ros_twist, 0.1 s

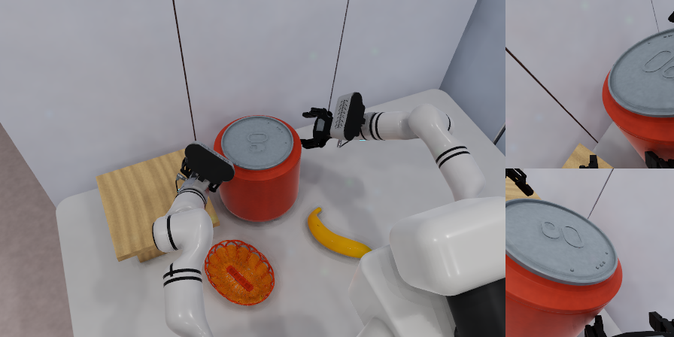R 592 -127 172, 71 41 -57, 69 -56 46, 61. L 574 139 168, 75 -33 -58, -63 -64 -45, 61. Camera -48 276 998, 56 -23 -80, -39 -92 0

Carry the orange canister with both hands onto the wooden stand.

right_twist: {linear: {x: 0.000, y: -0.005, z: 0.016}, angular: {x: 0.03, y: 0.06, z: -0.05}}
right_gripper: {position: 0.062}
left_twist: {linear: {x: -0.007, y: 0.011, z: -0.004}, angular: {x: 0.07, y: 0.00, z: -0.06}}
left_gripper: {position: 0.062}
